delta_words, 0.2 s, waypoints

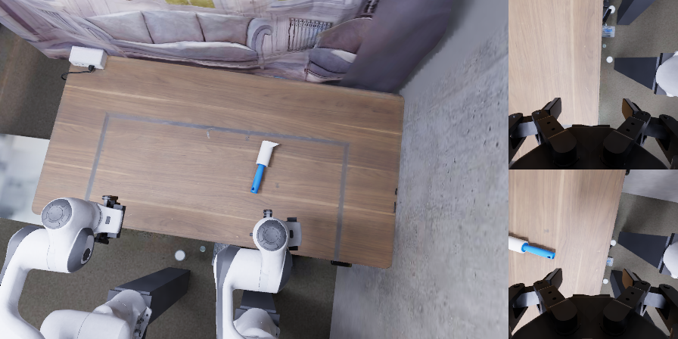R 38 1129 4, 1 100 2, 2 2 -100, 85. L -453 1122 45, 1 100 0, -14 0 -99, 85. Camera 1426, 0 98 18, 100 0 0

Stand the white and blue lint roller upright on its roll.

R right 2 down 50 away 86 tipnear 2 ccw 19
